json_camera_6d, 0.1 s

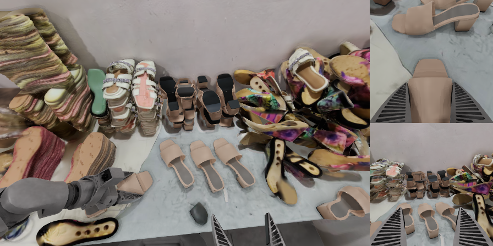R 131 224 321, -3 -57 82, 100 0 4, 119. L -208 258 573, 36 29 88, 55 70 -46, 92. Camera 644, 2 -56 -83
{"right": {"position": [0.131, 0.224, 0.321], "rotation": [0.027, -0.821, -0.570, 0.999, 0.003, 0.044], "gripper": 0.119}, "left": {"position": [-0.208, 0.258, 0.573], "rotation": [0.753, -0.651, -0.094, 0.548, 0.700, -0.458], "gripper": 0.092}}

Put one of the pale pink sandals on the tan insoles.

{"right": {"position": [0.131, 0.224, 0.321], "rotation": [0.027, -0.821, -0.570, 0.999, 0.003, 0.044], "gripper": 0.119}, "left": {"position": [-0.208, 0.255, 0.568], "rotation": [0.753, -0.651, -0.094, 0.548, 0.700, -0.458], "gripper": 0.052}}
